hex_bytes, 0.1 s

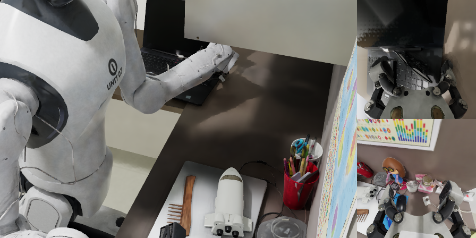R 50 691 368, 96 25 -8, -9 -1 -100, 120. L 125 935 1449, -6 64 77, 84 45 -31, 120. Camera 967, 0 64 77, 100 0 0

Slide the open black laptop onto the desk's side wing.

8008008008008008000007FC7C182B81C8037FD001
